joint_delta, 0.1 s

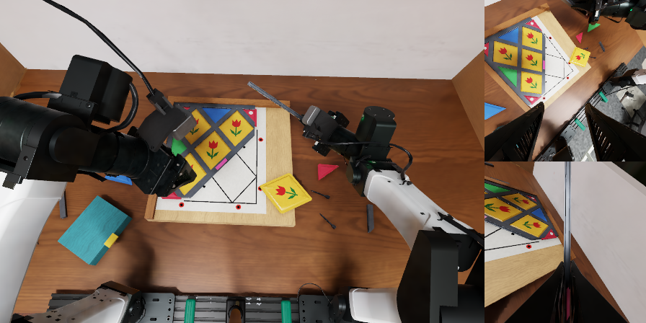R joints -1 91 49 16 -40 -52, 437 -165 190, 72 60 -34, 67 -51 54, 9. L joints -17 79 98 -88 25 18, 239 105 322, 21 -48 -85, -65 -72 24, 57. Camera 48 -1 751, 43 -1 -90, 1 -100 2

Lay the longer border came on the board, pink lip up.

R564471400617428435491 L500502501500502501499
